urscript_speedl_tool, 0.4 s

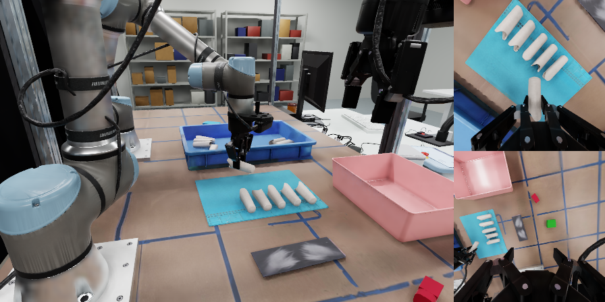R 204 98 384, -7 100 0, 1 0 -100, 87. L 42 356 768, 0 100 0, -54 0 -84, 29. Camera 448, 0 37 93, 100 -1 0

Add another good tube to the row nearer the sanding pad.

speedl(in_tool([0.000, 0.000, 0.000, 0.00, 0.00, 0.00]), a=5) # right
rq_move(1) # right
speedl(in_tool([0.059, 0.106, 0.032, -0.01, 0.01, 0.93]), a=5) # left
rq_move(255) # left
